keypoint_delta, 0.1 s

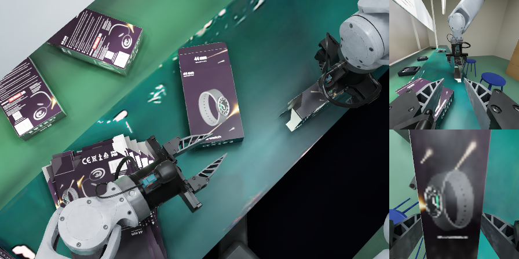R 280 939 333, 0 100 0, -57 0 82, 71. L 34 843 185, 80 20 57, 58 0 -82, 40. Camera 983, 0 97 25, 100 0 0

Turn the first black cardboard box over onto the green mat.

R500499500476501534524501465 L511506506497500505504500494
